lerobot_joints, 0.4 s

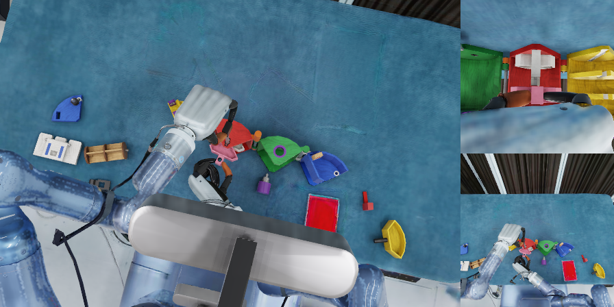R joints 45 -121 13 -73 -88 51 -117, 377 61 87, 89 -15 -43, 16 99 -2, 14, tips 4 103 105, -8 118 132, -13 79 74, -29 85 66, -47 88 59. L joints -91 -58 -7 -125 -5 64 29, 420 51 263, -9 -49 -87, 98 -21 2, 23, tips -3 103 111, 15 126 134, 23 76 92, 36 81 76, 55 87 71. Camera 216 -5 1103, 18 4 -98, 23 -97 0
{"right_j1.pos": 45.4, "right_j2.pos": -121.0, "right_j3.pos": 13.5, "right_j4.pos": -72.6, "right_j5.pos": -88.3, "right_j6.pos": 51.2, "right_j7.pos": -117.0, "right_grip.pos": 14, "right_thumb_x.pos": 3.6, "right_thumb_y.pos": 103.3, "right_thumb_z.pos": 105.1, "right_index_x.pos": -7.9, "right_index_y.pos": 117.9, "right_index_z.pos": 131.9, "right_middle_x.pos": -12.9, "right_middle_y.pos": 78.7, "right_middle_z.pos": 73.8, "right_ring_x.pos": -28.9, "right_ring_y.pos": 84.6, "right_ring_z.pos": 65.7, "right_little_x.pos": -46.6, "right_little_y.pos": 87.7, "right_little_z.pos": 58.9, "left_j1.pos": -90.8, "left_j2.pos": -57.7, "left_j3.pos": -7.0, "left_j4.pos": -125.5, "left_j5.pos": -5.1, "left_j6.pos": 64.3, "left_j7.pos": 28.5, "left_grip.pos": 22, "left_thumb_x.pos": -2.5, "left_thumb_y.pos": 102.8, "left_thumb_z.pos": 110.6, "left_index_x.pos": 14.5, "left_index_y.pos": 126.5, "left_index_z.pos": 133.9, "left_middle_x.pos": 22.8, "left_middle_y.pos": 76.0, "left_middle_z.pos": 91.5, "left_ring_x.pos": 36.4, "left_ring_y.pos": 81.4, "left_ring_z.pos": 75.5, "left_little_x.pos": 54.8, "left_little_y.pos": 87.2, "left_little_z.pos": 71.4}

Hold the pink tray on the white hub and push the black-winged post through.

{"right_j1.pos": 46.9, "right_j2.pos": -120.1, "right_j3.pos": 13.9, "right_j4.pos": -70.7, "right_j5.pos": -88.5, "right_j6.pos": 51.0, "right_j7.pos": -114.3, "right_grip.pos": 0, "right_thumb_x.pos": 3.6, "right_thumb_y.pos": 103.3, "right_thumb_z.pos": 105.3, "right_index_x.pos": -7.8, "right_index_y.pos": 117.5, "right_index_z.pos": 131.7, "right_middle_x.pos": -12.9, "right_middle_y.pos": 78.7, "right_middle_z.pos": 73.8, "right_ring_x.pos": -28.9, "right_ring_y.pos": 84.6, "right_ring_z.pos": 65.7, "right_little_x.pos": -46.6, "right_little_y.pos": 87.7, "right_little_z.pos": 58.8, "left_j1.pos": -90.8, "left_j2.pos": -57.7, "left_j3.pos": -7.0, "left_j4.pos": -125.5, "left_j5.pos": -5.1, "left_j6.pos": 64.3, "left_j7.pos": 28.5, "left_grip.pos": 0, "left_thumb_x.pos": -2.4, "left_thumb_y.pos": 102.4, "left_thumb_z.pos": 111.4, "left_index_x.pos": 14.5, "left_index_y.pos": 125.9, "left_index_z.pos": 133.8, "left_middle_x.pos": 22.8, "left_middle_y.pos": 76.0, "left_middle_z.pos": 91.5, "left_ring_x.pos": 36.4, "left_ring_y.pos": 81.4, "left_ring_z.pos": 75.5, "left_little_x.pos": 54.8, "left_little_y.pos": 87.2, "left_little_z.pos": 71.4}
